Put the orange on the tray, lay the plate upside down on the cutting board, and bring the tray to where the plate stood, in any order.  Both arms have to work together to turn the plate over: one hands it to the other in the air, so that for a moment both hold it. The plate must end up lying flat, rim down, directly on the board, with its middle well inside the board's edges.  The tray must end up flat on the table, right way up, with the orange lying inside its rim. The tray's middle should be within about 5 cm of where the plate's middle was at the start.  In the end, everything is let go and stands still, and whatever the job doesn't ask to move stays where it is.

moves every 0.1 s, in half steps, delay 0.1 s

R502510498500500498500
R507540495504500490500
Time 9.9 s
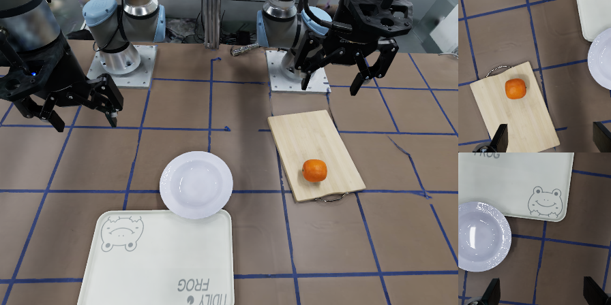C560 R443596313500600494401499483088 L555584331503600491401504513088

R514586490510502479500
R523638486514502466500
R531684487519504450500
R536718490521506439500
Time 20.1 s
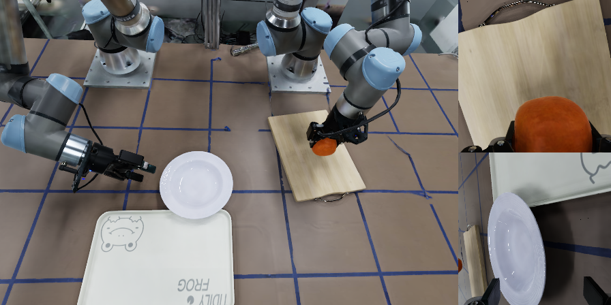C560 R456663320581559495441581504088 L585657345500600499400500504068

L433470322502534500490
L412470301500538500490
L386476284500542500490
L360484275500546500490
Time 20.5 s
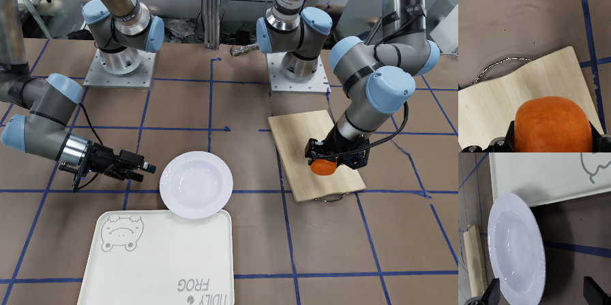C560 R456663320581559495441581504088 L578653325500600499401500517068

L383492328500536500490
L364500331500538500490
L343508336502540500490
L314516329502544500490
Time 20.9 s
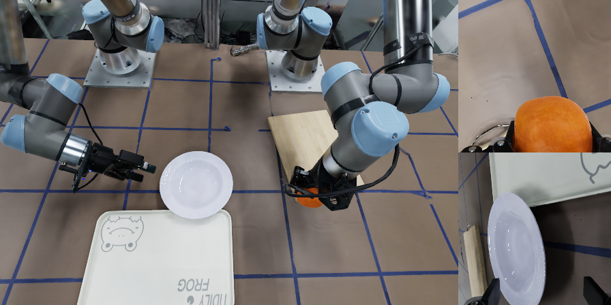C560 R456663320581559495441581504088 L563652301499600499406500533068

L346516366502534500490
L327524373500536500490
L313532385500536500490
L293540392500540500490
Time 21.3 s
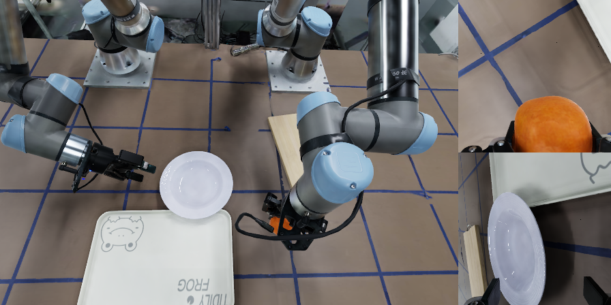C560 R456663320581559495441581504088 L544653283499600500412500548068

L279546402500542498490
L280550420500540498490
L295550439500536498490
L319548457500532500490
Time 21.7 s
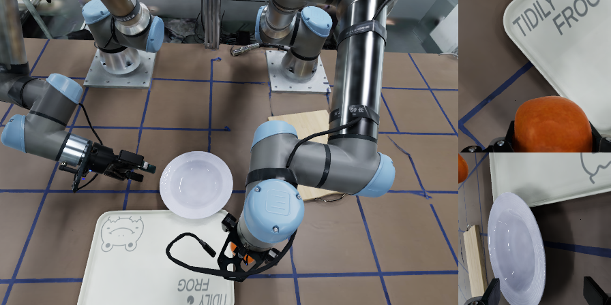C560 R456663320581559495441581504088 L519657270500600499421500561068

L352542473502526500490
L391534484502518500490
L430524492502512500490
L460516497502506500490
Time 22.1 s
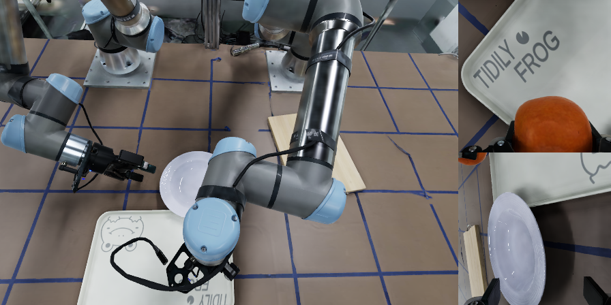C560 R456663320581559495441581504088 L500662266500600500428500570068

L480512501
L490508500
L496508501
L498506502
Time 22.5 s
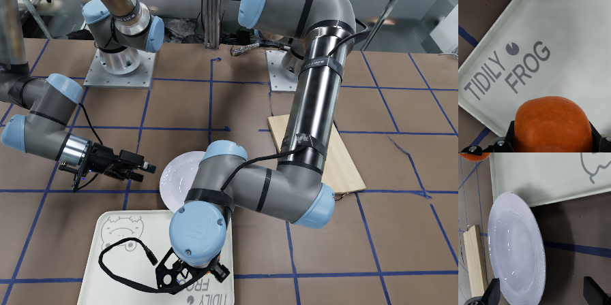C560 R456663320581559495441581504088 L496663266499600500430500571068

L498506502
L498506502
L500506502
L500506502
L500506502
L500506502
L500506502
L500506502
L500506502
L500504502
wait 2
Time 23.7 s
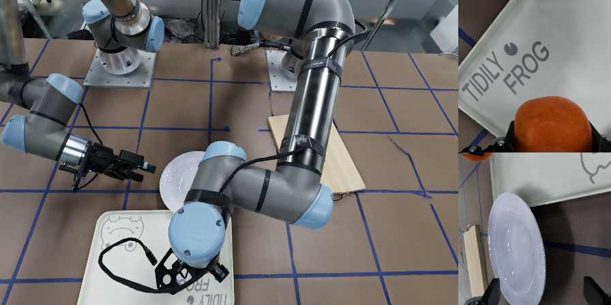C560 R456663320581559495441581504088 L496663266499600500430499571068

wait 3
L500502498
L500506498
L500514498
L500524498
L500532500
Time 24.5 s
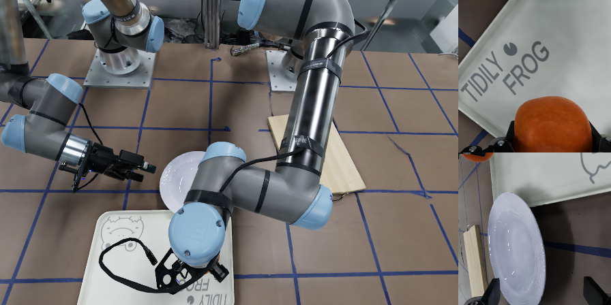C560 R456663320581559495441581504088 L496664266499600500430499571068

L500536500
L500536500
L500534500
L500530500
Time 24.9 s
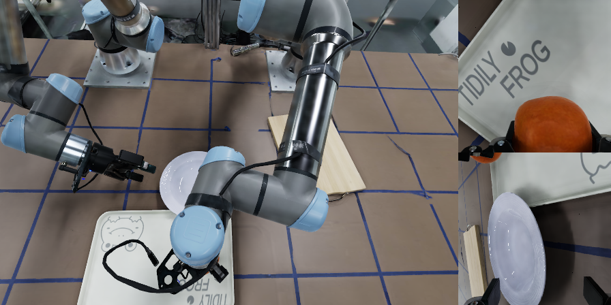C560 R456663320581559495441581504088 L496668266499600500430499571068

L500526500
L500520500
L500516500
L500510500500500500520
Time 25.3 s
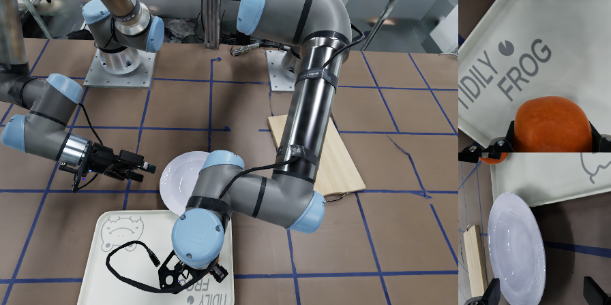C560 R456663320581559495441581504088 L496671266499600500430499571068

L502506500500500500520
L502504500500500500520
L502502500500500500520
L500496500500500500519
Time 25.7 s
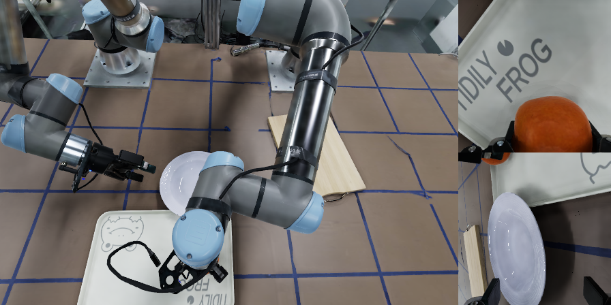C560 R456663320581559495441581504088 L496672266499600500430499571076

L500490500
L500480500
L500470500
L500458498
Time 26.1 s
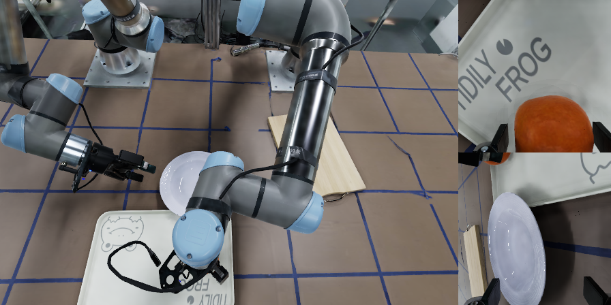C560 R456663320581559495441581504088 L496672266499600501430499571087

L501450496
L501446496
L500446498
L500444498
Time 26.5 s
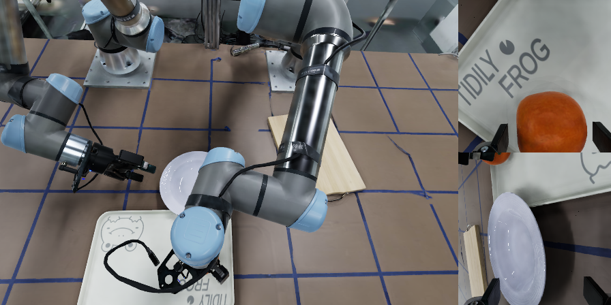C560 R456663320581559495441581504088 L496668266500600501430499571087

L500446498
L500452498
L500458498
L500468498
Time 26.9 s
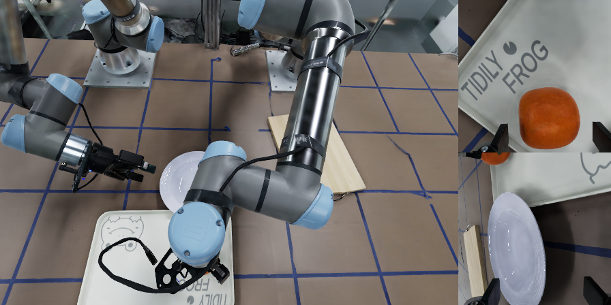C560 R456663320581559495441581504088 L496663266499600501430499571087

L500476498
L500482498
L500486498
L498490498
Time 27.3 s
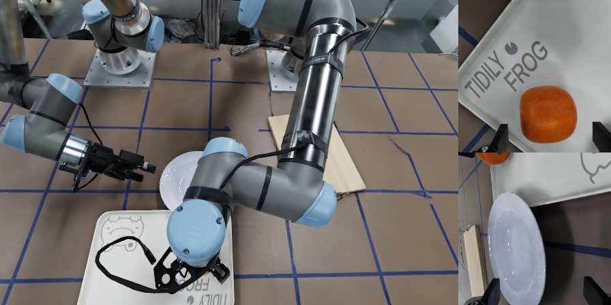C560 R456663320581559495441581504088 L496660266499600501430499571087

L500494498
hold
hold
hold
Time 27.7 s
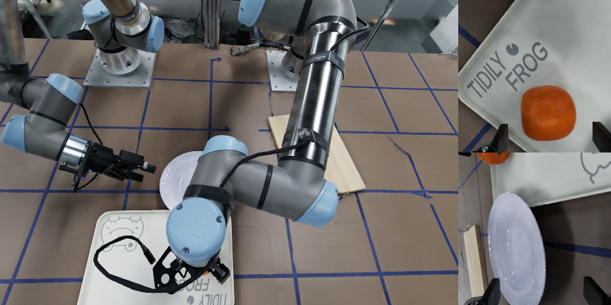C560 R456663320581559495441581504088 L496659266499600500430499571087

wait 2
L502500500
L509496506504506503500
L522488514507510505500
L536478526512518510500
L550468541516524515500
L564458553519530521500
L574446565522536528500
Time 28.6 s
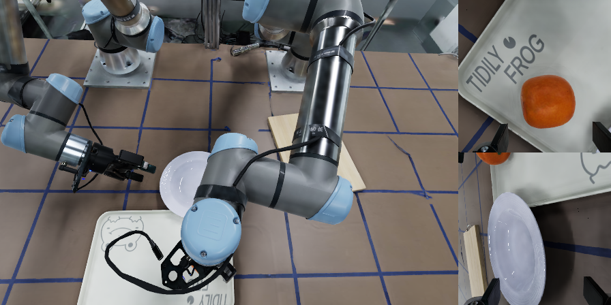C560 R456663320581559495441581504088 L500657268496600504435494576087

L582436579523540534500
L586426590522544540500
L589416598520546548500
L588406606515546553500
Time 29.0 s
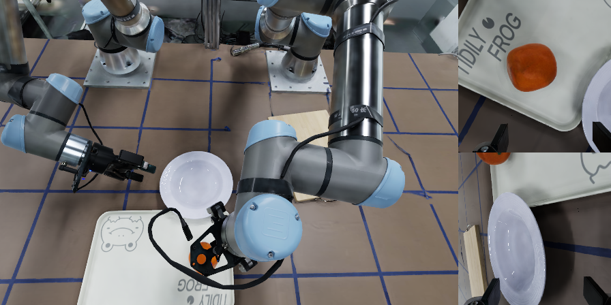C560 R456663320581559495441581504088 L509649277484598515450479584087

L585398612512546559500
L580392615505544564500
L574388616501540567500
L566384615494536570500
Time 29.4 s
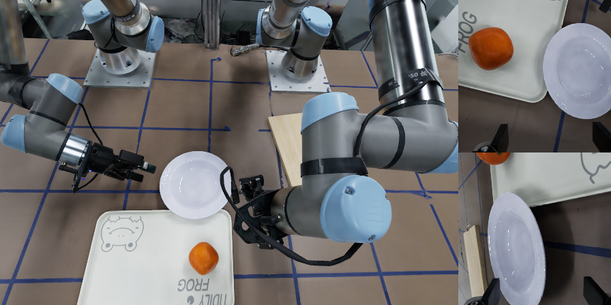C560 R456663320581559495441581504088 L520637290466591525473465590087

L558384611488532571500
L551386604482526570500
L544390597478522567500
L540396588473516562500
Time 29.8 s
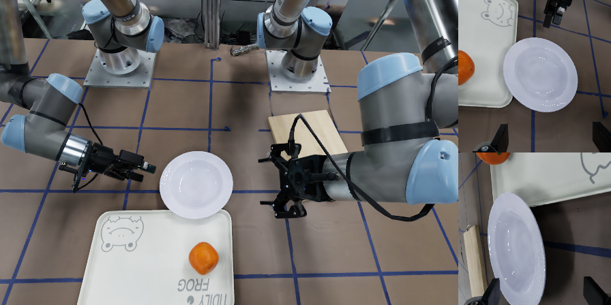C560 R456663320581559495441581504088 L528623303445578529497464593087

L533402579472512558500
L529412568471508552500
L523422557472504546500
L519436546475502538500
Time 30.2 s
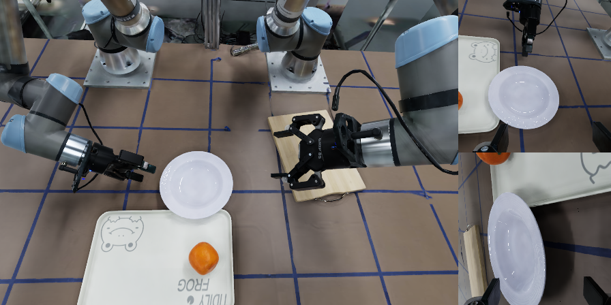C560 R456663320581559495441581504088 L532611313429566524510476596087

L514450535479500529500
L510464524484500522500
L508478515490500512500
L505488509495500507500
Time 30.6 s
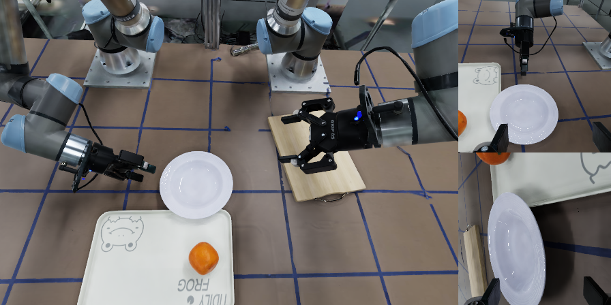C560 R456663320581559495441581504088 L534605317420558519513486598087

L501494506
L499498504
hold
hold
